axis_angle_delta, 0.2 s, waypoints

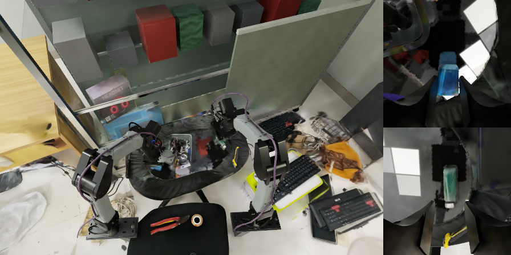R 390 -205 476, 33 15 -93, 41 -91 0, 43. L 276 133 447, -13 -34 -93, -95 32 1, 30. Camera -150 -11 1383, 56 -4 -83, -5 -100 1

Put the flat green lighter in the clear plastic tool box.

right position: 0.1 0.0 0.0; rotation: 0.13 0.59 0.80 0.3; gripper: 4.3
left position: 0.2 -0.6 7.3; rotation: -0.10 -0.07 0.99 5.7; gripper: 0.0
